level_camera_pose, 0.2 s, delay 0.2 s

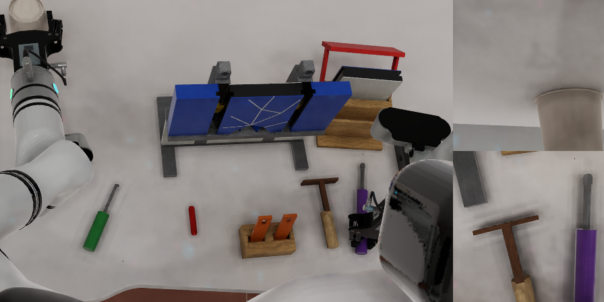R 365 843 238, -1 100 -8, 100 0 -9, 16. L -156 784 526, -21 39 90, -97 0 -23, 60. Camera 860, 17 90 40, 98 -18 0
R591711309499600492600500491016 L461696382479539590403500477060

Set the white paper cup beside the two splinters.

R586699308505600492600494494000 L462698386480539590402500478048
